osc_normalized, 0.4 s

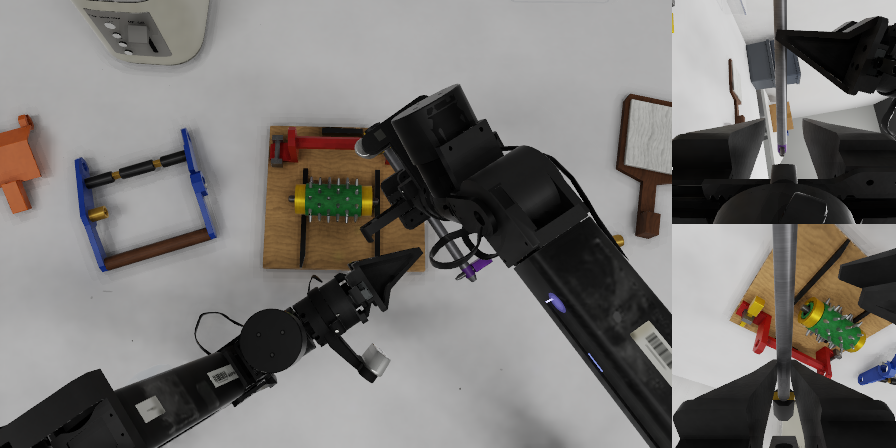R 357 -81 162, 36 17 -92, -57 82 -7, 12. L 276 -81 146, 56 -82 7, -17 -3 99, 34. Camera 160 5 759, 24 0 -97, 2 -100 0

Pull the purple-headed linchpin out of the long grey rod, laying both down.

[-0.003, 0.005, -0.005, 0.000, 0.000, 0.000, 1.00, 0.001, 0.000, -0.003, 0.000, 0.000, 0.000, 0.24]
